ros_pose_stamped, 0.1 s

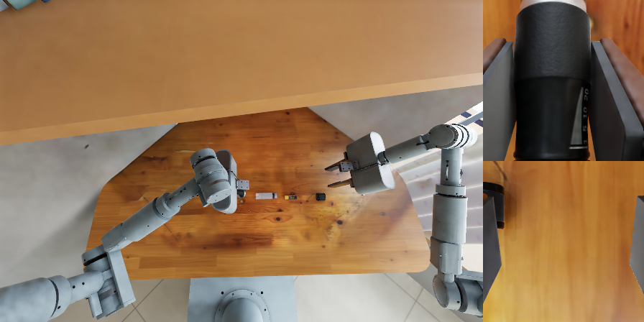R 502 -301 81, -1 40 -92, 100 1 -1, 51. L 452 20 73, 0 -18 -98, -100 -1 0, 26. Base. Head 0 69. Camera 302 1 752, 36 0 -93, 0 -100 0
right_pose: {position: {x: 0.5019, y: -0.3010, z: 0.0812}, orientation: {x: -0.690, y: -0.695, z: -0.139, w: 0.148}}
right_gripper: {position: 0.0507}
left_pose: {position: {x: 0.4523, y: 0.0204, z: 0.0726}, orientation: {x: 0.707, y: -0.702, z: 0.064, w: 0.063}}
left_gripper: {position: 0.0259}
base: {forward: 0.0000, left: 0.0000, turn_left: 0.000}
head: {pan: 0.000, tilt: 1.199}

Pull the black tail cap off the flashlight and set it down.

right_pose: {position: {x: 0.5240, y: -0.3068, z: 0.0944}, orientation: {x: -0.692, y: -0.698, z: -0.127, w: 0.131}}
right_gripper: {position: 0.0503}
left_pose: {position: {x: 0.4524, y: 0.0205, z: 0.0726}, orientation: {x: 0.707, y: -0.702, z: 0.064, w: 0.063}}
left_gripper: {position: 0.0000}
base: {forward: 0.0000, left: 0.0000, turn_left: 0.001}
head: {pan: 0.000, tilt: 1.196}
